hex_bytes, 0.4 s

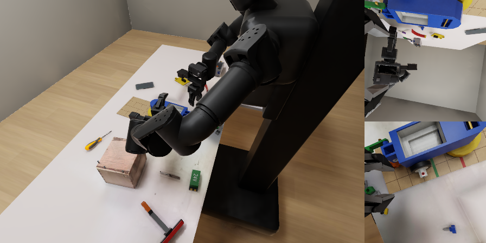R 77 716 831, 0 100 0, 69 0 73, 48. L -68 599 700, 34 0 94, -12 -99 4, 92. Camera 851, 0 73 68, 100 0 0

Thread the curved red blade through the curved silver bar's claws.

61DA448037EB8079A58D7800800800800800800252
